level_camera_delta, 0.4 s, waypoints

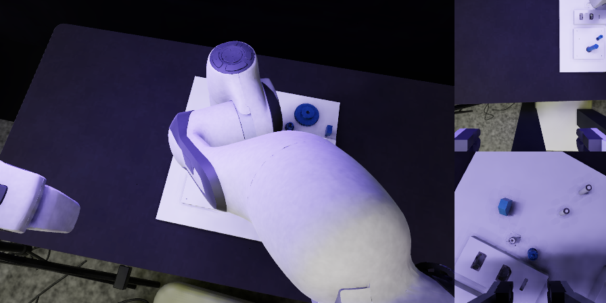R 15 729 312, 3 100 0, 96 -3 29, 27. L -291 493 87, 1 100 -2, 98 -1 -21, 78. Camera 807, 0 94 33, 100 0 0

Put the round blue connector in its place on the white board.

R500515515500497503501 L500500500500500500501
